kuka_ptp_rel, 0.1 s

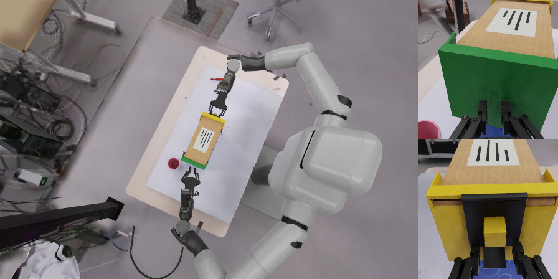R joints 66 50 -97 -66 68 -26 66, 421 -119 158, -5 96 -27, 100 5 1, 37. L joints -74 67 119 -85 -77 -39 -46, 408 170 168, 29 -94 -17, -95 -30 0, 16. Camera 313 192 1240, 8 -17 -98, -91 -42 0

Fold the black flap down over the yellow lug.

R: PTP_REL {A1 0.09, A2 0.63, A3 0.19, A4 0.45, A5 0.41, A6 -0.17, A7 1.21}
R: GRIP(37.1)
L: PTP_REL {A1 -1.00, A2 1.43, A3 -0.21, A4 -0.80, A5 -0.21, A6 0.96, A7 -0.92}
L: GRIP(0.0)
